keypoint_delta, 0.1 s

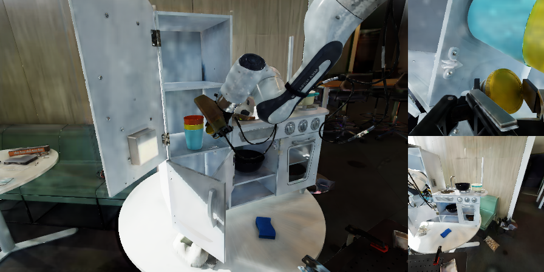R 23 239 797, -31 73 61, -51 -67 55, 54. Camera 218, -1 31 95, 100 3 0

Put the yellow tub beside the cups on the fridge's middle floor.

R493506517478473525518526479
